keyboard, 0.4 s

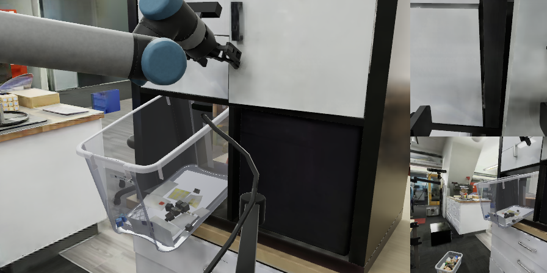R 38 116 1039, 45 50 74, 86 0 -51, 85. Camera 570, 0 28 96, 100 0 0

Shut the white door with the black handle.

> d4 w7 q1
